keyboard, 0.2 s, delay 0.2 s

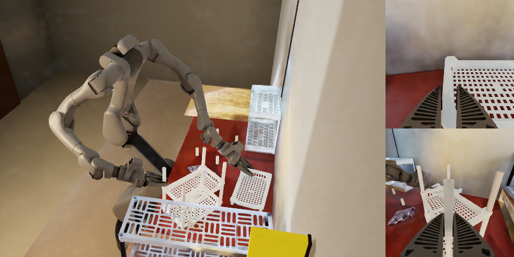R -135 1166 1240, 91 40 15, 16 0 -99, 20. L 345 1327 1492, 75 61 -27, -34 0 -94, 33. Camera 1398, 0 56 83, 100 0 0

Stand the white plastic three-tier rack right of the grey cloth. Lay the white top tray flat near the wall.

R> f3 x20 L> f9 x33
